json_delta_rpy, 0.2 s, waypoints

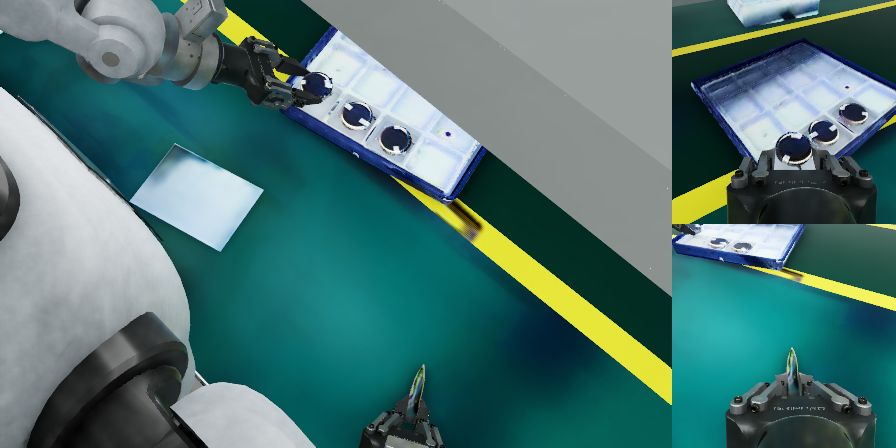R 243 -208 25, 63 34 -69, 48 -88 0, 13. L 455 184 52, 67 -33 -67, -45 -89 0, 45. Camera 15 -307 985, 31 31 -90, 71 -70 0

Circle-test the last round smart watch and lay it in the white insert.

{"right": {"position": {"x": 1.2, "y": 0.0, "z": 0.4}, "rotation": {"roll": -0.2, "pitch": -0.2, "yaw": 0.1}, "grip": 0.00}, "left": {"position": {"x": 0.0, "y": -0.2, "z": 0.0}, "grip": 0.30}}
